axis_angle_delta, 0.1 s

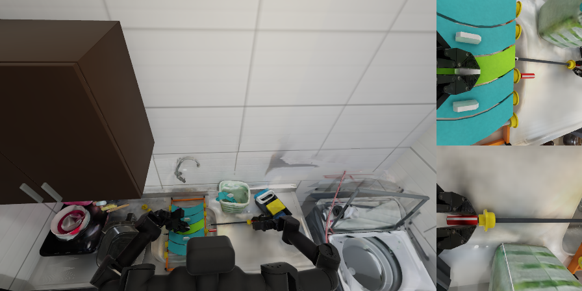R 458 -300 24, 42 38 -83, 88 8 48, 17. L 387 144 83, 4 -59 -81, -100 -8 1, 8. Camera -107 -14 1352, 70 -3 -72, -1 -100 3

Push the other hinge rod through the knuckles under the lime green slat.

right position: -0.1 -0.1 -0.1; gripper: 0.0
left position: 0.0 0.0 0.0; rotation: 0.04 -0.59 0.81 0.2; gripper: 0.0
